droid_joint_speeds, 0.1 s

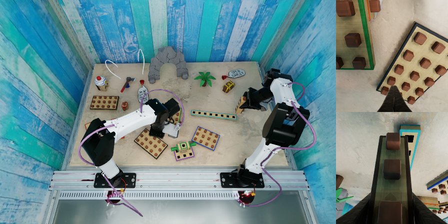R joints -18 106 87 -71 -27 79, 353 -336 123, 14 44 -89, -99 14 -8, 32. L joints -48 96 74 -68 -6 54, 212 95 96, 7 7 -100, -98 21 -5, 0. Camera -152 25 943, 49 2 -87, 0 -100 -2

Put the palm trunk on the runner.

[-0.01, 0.00, 0.02, -0.02, 0.01, -0.01, 1.00, 0.00, 0.00, 0.00, 0.00, 0.00, 0.00, 1.00]
